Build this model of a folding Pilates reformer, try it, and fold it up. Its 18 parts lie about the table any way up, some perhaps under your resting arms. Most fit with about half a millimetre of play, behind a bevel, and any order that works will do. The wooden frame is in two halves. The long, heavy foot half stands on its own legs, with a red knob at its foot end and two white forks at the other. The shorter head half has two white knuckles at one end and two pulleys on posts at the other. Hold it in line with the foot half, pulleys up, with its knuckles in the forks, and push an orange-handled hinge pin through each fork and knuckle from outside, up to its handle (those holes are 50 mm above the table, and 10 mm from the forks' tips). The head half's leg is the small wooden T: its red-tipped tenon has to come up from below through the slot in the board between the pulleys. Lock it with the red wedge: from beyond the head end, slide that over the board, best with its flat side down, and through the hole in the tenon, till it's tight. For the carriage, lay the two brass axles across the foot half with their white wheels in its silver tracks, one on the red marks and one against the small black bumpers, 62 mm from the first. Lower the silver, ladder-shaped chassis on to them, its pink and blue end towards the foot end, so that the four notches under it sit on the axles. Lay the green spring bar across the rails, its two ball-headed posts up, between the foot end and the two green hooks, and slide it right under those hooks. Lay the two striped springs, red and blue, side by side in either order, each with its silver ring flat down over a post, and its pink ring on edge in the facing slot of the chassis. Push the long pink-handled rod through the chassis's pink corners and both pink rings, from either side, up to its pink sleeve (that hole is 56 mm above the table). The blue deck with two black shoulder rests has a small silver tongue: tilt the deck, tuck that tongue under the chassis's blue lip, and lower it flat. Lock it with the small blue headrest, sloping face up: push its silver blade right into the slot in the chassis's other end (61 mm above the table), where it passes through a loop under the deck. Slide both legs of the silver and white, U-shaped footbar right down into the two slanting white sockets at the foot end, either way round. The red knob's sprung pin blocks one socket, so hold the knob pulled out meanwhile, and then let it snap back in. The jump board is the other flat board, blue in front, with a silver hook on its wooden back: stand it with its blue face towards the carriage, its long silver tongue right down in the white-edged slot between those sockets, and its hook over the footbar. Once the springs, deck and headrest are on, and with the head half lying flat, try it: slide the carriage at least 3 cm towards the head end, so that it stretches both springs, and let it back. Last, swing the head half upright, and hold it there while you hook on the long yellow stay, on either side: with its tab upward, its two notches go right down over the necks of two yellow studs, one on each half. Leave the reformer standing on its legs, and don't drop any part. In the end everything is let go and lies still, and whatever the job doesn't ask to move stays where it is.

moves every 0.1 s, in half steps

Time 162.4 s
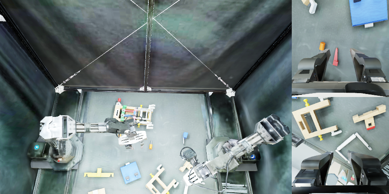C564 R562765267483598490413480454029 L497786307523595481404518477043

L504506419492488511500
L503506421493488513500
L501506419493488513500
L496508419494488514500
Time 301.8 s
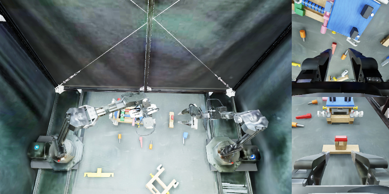C564 R559794358414550508491501400044 L504777345502597478595505532035

L558508425499488499500
L555508422499486499500
L552508422497486497500
L551506421497488497500
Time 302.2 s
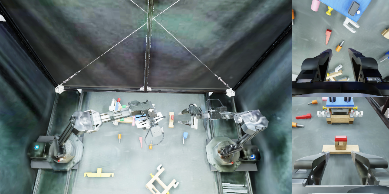C564 R559794358414550508491500400044 L514779331503597477591507542035

L548506418496488499500
L547504417496488499500
L544506414496488499500
L541506414497488497500
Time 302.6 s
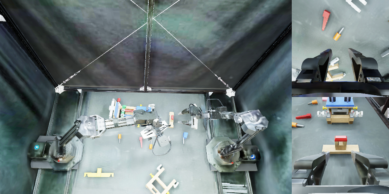C564 R559794358414550508491500400044 L519781320504597476587509549035

L537506412497488497500
L535506414496488499500
L533506408496490499500
L530504408496488499500
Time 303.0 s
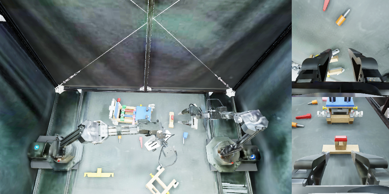C564 R559794358414550508491500400044 L524783306505597475582511556035

L528506410496488499500
L526504407494490500500
L521502408496490499500
L518504408494488500500
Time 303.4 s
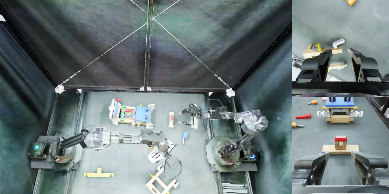C564 R559794358414550508491500400044 L527785292505596473577514562035

L517504407494488500500
L514502407494490500500
L513502411496490499500
L510498434494494497500
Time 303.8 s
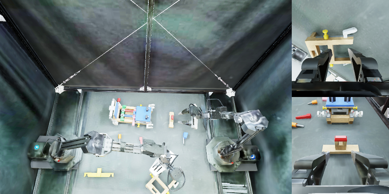C564 R559794358414550508490500400044 L529787278504596471572517567035

L507500445494494497500
L509502455497494497500
L507502456497494497500
L506502452
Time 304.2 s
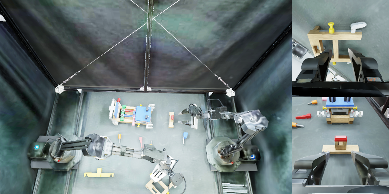C564 R559794358414550508490500400044 L529789271505595470569518570035

L506498460497498497500
L506502472
L508502480
L508506483
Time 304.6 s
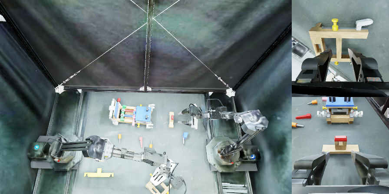C564 R559794358414550508490500400044 L529791268505595470569519570035

L510506482
L507506479
L506504483
L506496483
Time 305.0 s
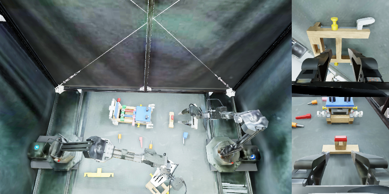C564 R559794358414550509490500400044 L530792267505595470569518570035

L504496487
L503498489
L501496487
L501496490
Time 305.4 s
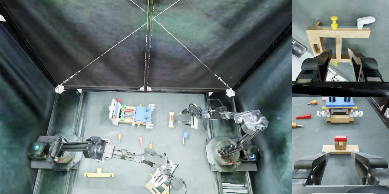C564 R559794358414550509490500400044 L530792266506595469569518570035

L501496490
L500496494
L501496496
hold
